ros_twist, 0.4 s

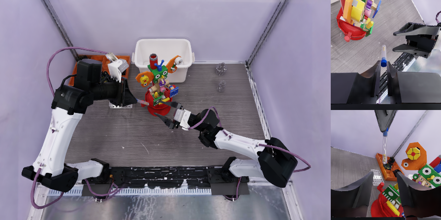R 218 26 299, 26 93 25, 77 -36 53, 50. L 222 126 364, 44 -71 -55, -60 -69 40, 11. Camera -171 7 968, 49 -1 -87, -1 -100 0

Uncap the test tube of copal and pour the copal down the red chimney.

right_twist: {linear: {x: 0.016, y: 0.047, z: 0.010}, angular: {x: -0.09, y: 0.11, z: 0.13}}
right_gripper: {position: 0.032}
left_twist: {linear: {x: 0.000, y: 0.002, z: 0.003}, angular: {x: 0.01, y: -0.01, z: 0.00}}
left_gripper: {position: 0.000}
